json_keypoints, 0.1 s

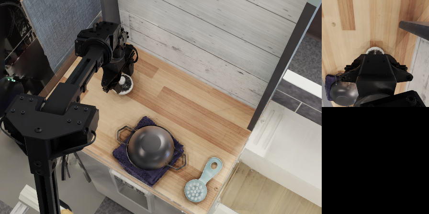R 343 128 38, 2 -3 -100, 100 2 2, 36. Camera 26 -166 849, 35 22 -91, 53 -85 0
{"arm": {"points": [340.2, 131.7, 157.7, 314.5, 127.2, 37.2, 370.9, 128.5, 38.3]}}

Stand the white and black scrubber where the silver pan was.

{"arm": {"points": [340.5, 131.4, 152.7, 317.9, 126.8, 32.2, 368.5, 127.9, 33.3]}}
